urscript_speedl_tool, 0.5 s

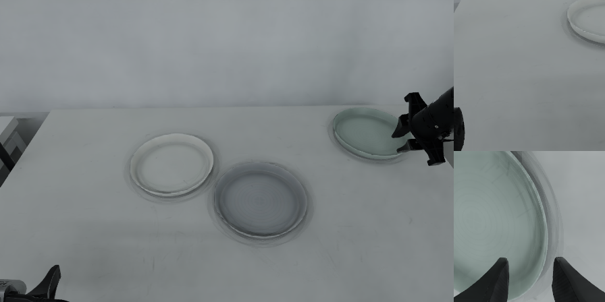R 367 433 469, -5 90 42, 11 43 -90, 26. L -280 399 170, -4 38 92, 100 8 1, 88. Camera 510, 0 70 71, 100 0 0

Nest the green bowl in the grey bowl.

speedl(in_tool([0.002, 0.005, 0.052, 0.00, 0.00, -0.02]), a=5) # right
rq_move(198) # right
speedl(in_tool([0.000, 0.000, 0.000, 0.00, 0.00, 0.00]), a=5) # left
rq_move(0) # left
